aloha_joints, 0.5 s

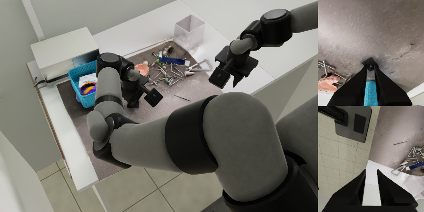R joints -56 70 -77 -135 -16 40 -65, 317 -175 141, -2 0 -100, 96 26 -2, 29. L joints -39 15 -41 -63 -60 -42 -72, 503 59 17, 0 0 -100, -31 95 0, 18. Camera -23 328 811, 47 -34 -81, -58 -81 0
[-0.672, 0.261, -0.723, -1.100, -1.056, -0.733, -1.258, 0.20, -0.974, 1.223, -1.335, -2.355, -0.286, 0.695, -1.134, 0.32]

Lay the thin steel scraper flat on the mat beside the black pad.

[-0.726, 0.441, -0.787, -1.347, -0.841, -0.677, -1.375, 0.21, -0.997, 0.965, -1.312, -1.970, -0.527, -0.085, -1.191, 0.26]
